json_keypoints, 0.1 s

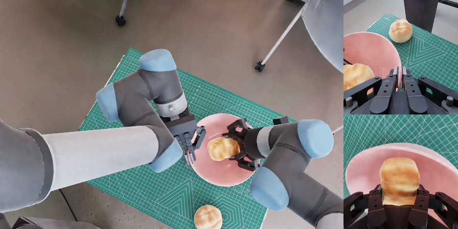R 491 -85 84, -6 46 -89, -68 -67 -30, 46. L 411 -1 91, -40 -53 -75, -67 73 -16, 6. Camera 224 -47 951, 30 16 -94, 47 -88 0
{"right": {"points": [497.9, -140.4, 190.2, 513.4, -62.9, 94.0, 468.5, -107.3, 73.8]}, "left": {"points": [459.4, 63.2, 180.3, 402.4, 8.9, 88.8, 420.1, -10.3, 93.0]}}

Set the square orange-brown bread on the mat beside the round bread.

{"right": {"points": [490.8, -149.7, 251.1, 486.0, -93.9, 144.1, 467.6, -112.1, 138.7]}, "left": {"points": [459.5, 63.1, 180.3, 404.5, 6.6, 89.3, 417.9, -7.9, 92.5]}}
